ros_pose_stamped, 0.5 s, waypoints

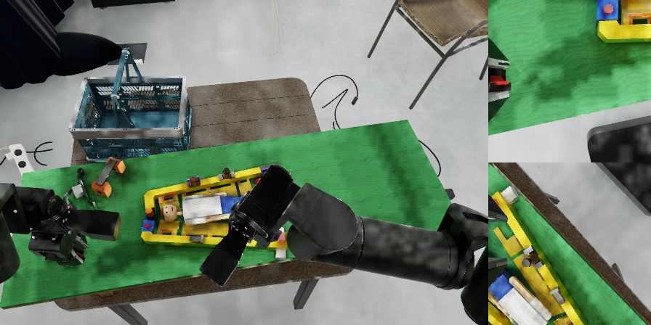R 424 -24 252, 17 6 -98, 67 72 16, 39. L 464 324 201, 0 0 -100, -97 23 0, 25. Camera 143 37 937, 54 -9 -84, -17 -99 0
right_pose: {position: {x: 0.4244, y: -0.0241, z: 0.2524}, orientation: {x: 0.368, y: 0.925, z: 0.061, w: 0.067}}
right_gripper: {position: 0.0391}
left_pose: {position: {x: 0.4639, y: 0.3239, z: 0.2012}, orientation: {x: 0.619, y: -0.786, z: 0.000, w: 0.002}}
left_gripper: {position: 0.0248}

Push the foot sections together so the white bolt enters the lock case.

right_pose: {position: {x: 0.4278, y: -0.0832, z: 0.2467}, orientation: {x: 0.607, y: 0.779, z: 0.145, w: -0.065}}
right_gripper: {position: 0.0399}
left_pose: {position: {x: 0.4687, y: 0.1993, z: 0.2098}, orientation: {x: 0.596, y: -0.745, z: 0.191, w: 0.231}}
left_gripper: {position: 0.0000}
